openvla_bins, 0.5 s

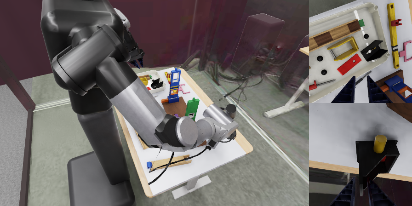R 354 145 917, 35 34 87, -71 -51 48, 21. L -86 -226 1114, 35 51 78, 93 -26 -24, 21. Camera 821, 0 -69 -72

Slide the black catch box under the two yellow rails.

129 128 128 128 129 128 0 128 128 128 128 128 128 50
